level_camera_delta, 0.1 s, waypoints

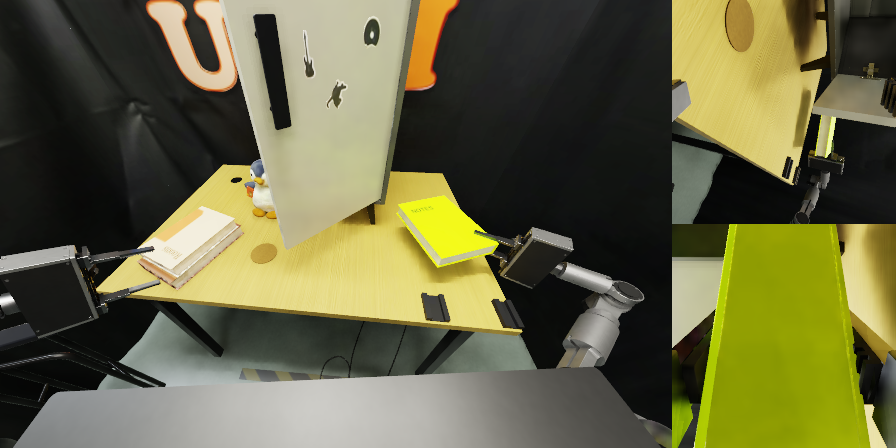R 398 461 435, -82 1 57, 1 100 -1, 39. L -428 403 299, 68 34 64, 24 -94 25, 92. Base. Head -2 42. Camera 578, -1 67 74, 100 1 0

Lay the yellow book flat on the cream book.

R490496493500500500461 L510499498501505498501 B500500500 E500499
